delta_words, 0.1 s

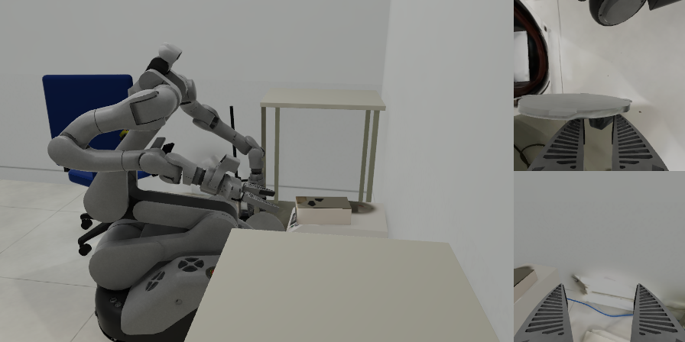R 54 590 1333, 93 36 5, 6 -1 -100, 119. L 0 1022 2091, 1 99 -11, -97 3 25, 49. Base. Camera 1238, 0 34 94, 100 0 0

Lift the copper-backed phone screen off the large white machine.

R close 1 L right 1 up 3 near 1 tipaway 0 open 1 B500500500
